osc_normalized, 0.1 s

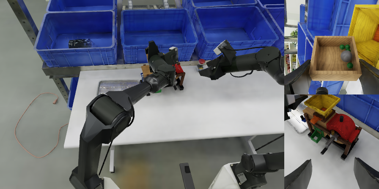R 357 -193 251, 56 53 -64, 68 -73 0, 59. L 470 20 247, 93 10 -35, -33 -18 -93, 61. Camera -137 126 733, 62 -7 -78, -11 -99 0

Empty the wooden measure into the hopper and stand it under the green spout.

[0.000, 0.000, 0.000, 0.000, 0.000, 0.000, -0.19, 0.006, -0.007, 0.004, 0.113, -0.003, -0.036, -0.01]
